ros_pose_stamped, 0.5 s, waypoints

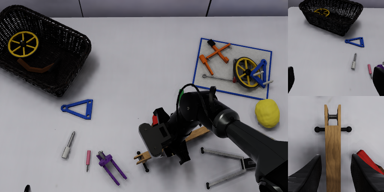R 270 -22 60, -16 36 -92, 89 45 2, 35. L 128 296 228, 86 3 -51, 3 -100 -2, 100. Camera 28 14 931, 40 0 -92, 1 -100 0
right_pose: {position: {x: 0.2696, y: -0.0220, z: 0.0601}, orientation: {x: -0.511, y: -0.835, z: -0.117, w: 0.166}}
right_gripper: {position: 0.0353}
left_pose: {position: {x: 0.1275, y: 0.2955, z: 0.2281}, orientation: {x: -0.870, y: -0.008, z: -0.493, w: 0.014}}
left_gripper: {position: 0.0998}

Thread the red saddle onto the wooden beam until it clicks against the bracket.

right_pose: {position: {x: 0.2637, y: -0.0192, z: 0.0448}, orientation: {x: -0.510, y: -0.836, z: -0.107, w: 0.172}}
right_gripper: {position: 0.0000}
